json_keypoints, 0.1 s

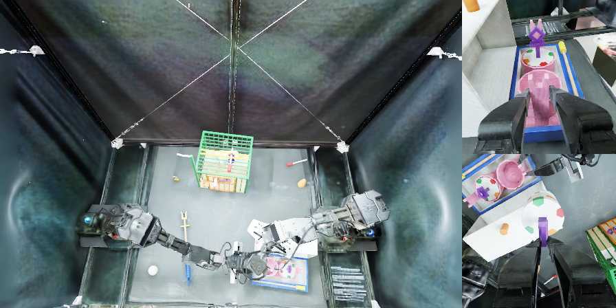R -94 -131 316, 1 0 -100, 54 84 1, 5. L -158 -122 101, -10 -97 -23, -99 11 -2, 22. Camera -216 10 1234, 44 -1 -90, 1 -100 2
{"right": {"points": [-95.3, -131.3, 436.2, -100.4, -141.2, 316.1, -87.1, -120.5, 316.4]}, "left": {"points": [-146.0, -5.8, 128.4, -178.7, -119.9, 101.0, -137.1, -124.4, 101.7]}}

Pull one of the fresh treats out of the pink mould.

{"right": {"points": [-56.5, -113.3, 440.5, -61.9, -120.2, 320.4, -47.9, -105.9, 320.6]}, "left": {"points": [-146.7, -5.3, 126.9, -168.8, -120.4, 99.2, -149.0, -122.5, 99.5]}}
